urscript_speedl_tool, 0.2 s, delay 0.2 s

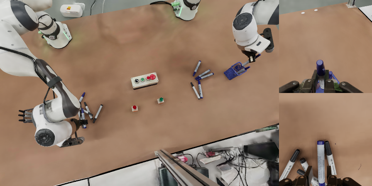R -360 882 66, -4 97 23, -98 0 -19, 30. L 674 751 427, 67 73 -11, -12 -4 -99, 15. Camera 951, 0 96 27, 100 0 0

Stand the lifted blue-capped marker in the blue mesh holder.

speedl(in_tool([-0.001, 0.001, 0.045, 0.00, 0.00, 0.00]), a=5) # right
rq_move(168) # right
speedl(in_tool([-0.074, -0.002, 0.079, 0.00, 0.00, 0.00]), a=5) # left
rq_move(254) # left
